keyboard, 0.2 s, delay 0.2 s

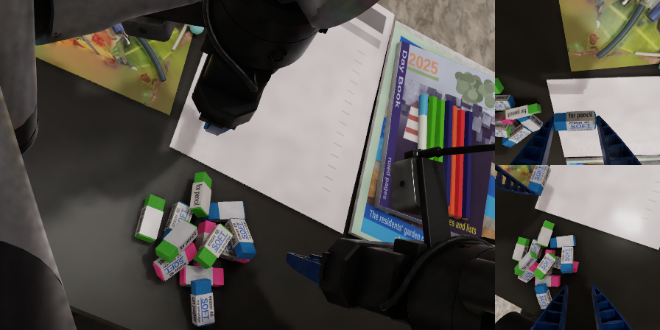R 416 622 145, -20 92 33, 98 19 8, 26. L 336 647 297, 23 97 -8, 31 0 95, 43. Camera 708, 47 83 31, 87 -49 0

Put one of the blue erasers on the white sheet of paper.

R> a2 f2 w1 e1 l1 x1 L> x11
